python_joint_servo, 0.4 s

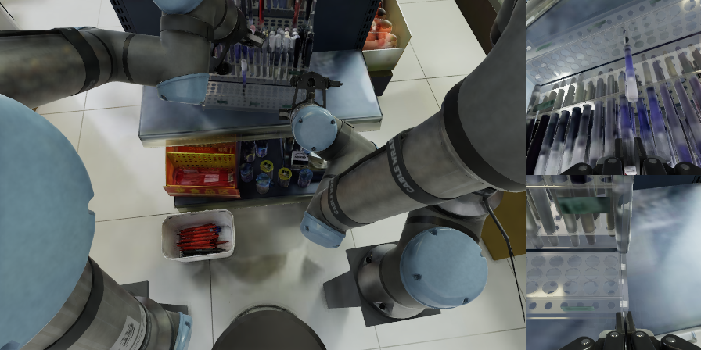R joints -37 -104 -153 6 52 60, 451 -197 581, 65 -16 -74, -23 -97 1, 4. L joints -108 -102 -115 -16 80 193, 553 -67 745, 51 -34 -79, 57 82 1, 14. Camera -21 -15 1250, 41 -6 -91, -15 -99 0
right.servo_j([-0.639, -1.814, -2.669, 0.102, 0.909, 1.050])
right.gripper.move(0.004)
left.servo_j([-1.893, -1.786, -2.001, -0.283, 1.398, 3.369])
left.gripper.move(0.014)

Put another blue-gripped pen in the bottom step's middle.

right.gripper.move(0.000)
left.servo_j([-1.886, -1.787, -2.001, -0.283, 1.382, 3.377])
left.gripper.move(0.000)
